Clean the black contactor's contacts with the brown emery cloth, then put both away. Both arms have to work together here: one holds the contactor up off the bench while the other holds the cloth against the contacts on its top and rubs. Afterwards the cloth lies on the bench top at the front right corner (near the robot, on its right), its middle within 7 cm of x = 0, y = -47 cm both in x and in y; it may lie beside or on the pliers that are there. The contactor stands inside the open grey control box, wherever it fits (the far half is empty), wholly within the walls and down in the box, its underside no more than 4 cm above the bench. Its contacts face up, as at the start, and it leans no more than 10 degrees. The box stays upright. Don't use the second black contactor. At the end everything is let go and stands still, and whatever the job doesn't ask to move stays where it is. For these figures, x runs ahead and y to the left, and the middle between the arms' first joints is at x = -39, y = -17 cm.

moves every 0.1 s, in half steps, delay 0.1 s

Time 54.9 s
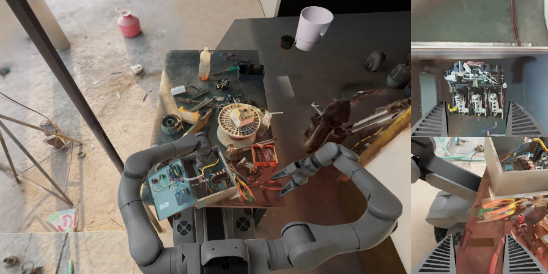C556 R582798375442580487478500597079e636706306 L498824417508599512593488535095e434698357

L494448500504498492500
L492422507511496496500
L488416508519496500500e449460475
L490420508525496506500e464452476
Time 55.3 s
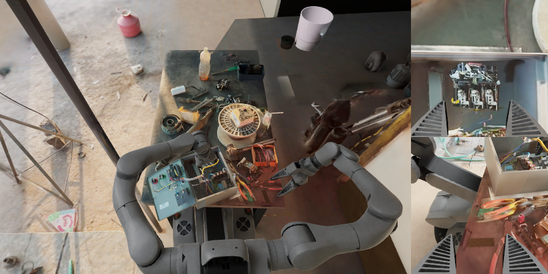C556 R582798375442580487478500597079e636706306 L498812417511598519592483535095e429692354

L486432509530494513500
L494430500533498516500
L501426491533504516500
L508422480535508516500
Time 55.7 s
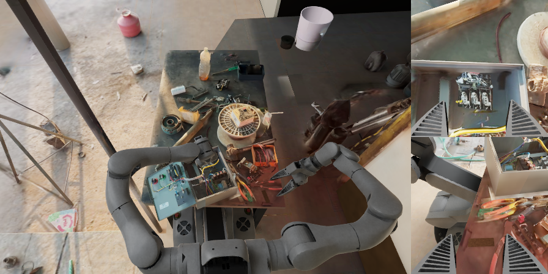C556 R582798375442580487478500597079e636706306 L497799416501592539593485534095e428680351

L511420475535508516500
L511434477528508514500
L510446486523508511500
L504472494513504506500
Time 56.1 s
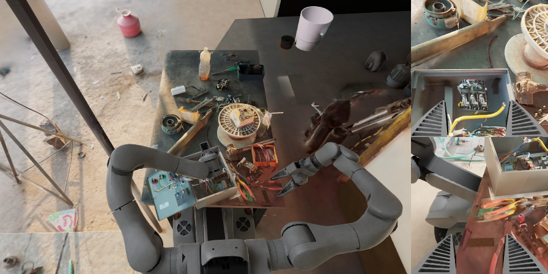C556 R582798375442580487478500597079e636706306 L499787411495583556596488527095e436668348

L500490500
L497498503
L494500502
L494500502
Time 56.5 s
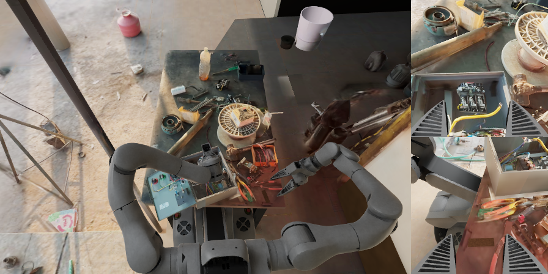C556 R582798375442580487478500597079e636706306 L499785411495582557596488526095e438665347

hold
hold
hold
hold
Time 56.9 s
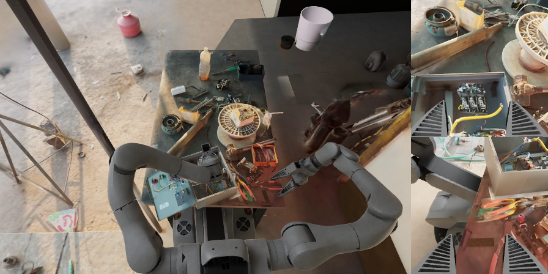C556 R582798375442580487478500597079e636706306 L499785411495582558596488526095e438665347

hold
hold
hold
hold
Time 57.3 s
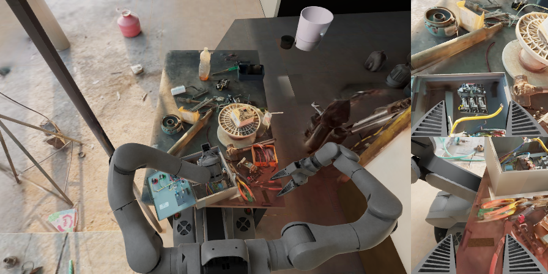C556 R582798375442580487478500597079e636706306 L499785411495582558596488526095e438665347

hold
hold
hold
hold
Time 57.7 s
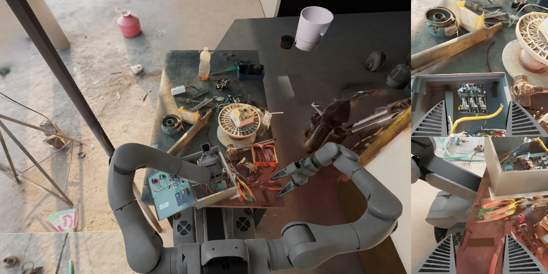C556 R582798375442580487478500597079e636706306 L499785411495582558596488526095e438665347

done
